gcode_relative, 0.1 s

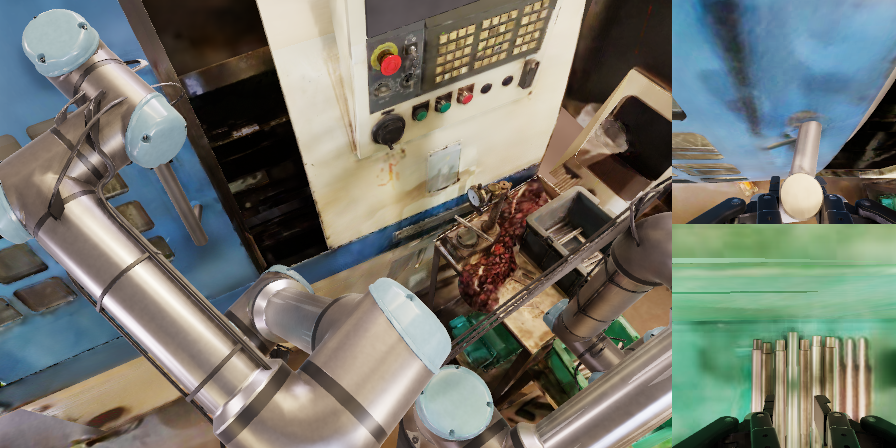R 215 -626 54, -1 0 -100, 83 55 0, 36. L 265 341 728, 24 17 -96, 57 -82 0, 29. Camera -168 -132 1307, 50 19 -84, 21 -97 -10

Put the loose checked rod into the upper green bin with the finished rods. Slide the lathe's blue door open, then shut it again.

T1 G91 G1 X0.0 Y0.0 Z5.9
T2 G91 G1 X3.6 Y-5.1 Z0.0 A0.0 B0.0 C0.0 S0.4
